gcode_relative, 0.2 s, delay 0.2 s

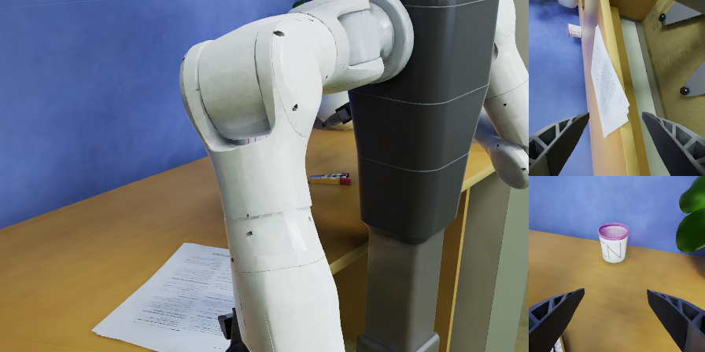R 356 -292 115, 78 25 -57, 29 -96 -2, 80. L -17 426 39, 82 -39 -42, -39 17 -91, 67. Camera -519 888 572, 63 -67 -38, -73 -68 0

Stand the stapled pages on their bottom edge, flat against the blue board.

T2 G91 G1 X0.2 Y3.4 Z-3.4 A3.7 B-2.0 C-2.9 S62.9
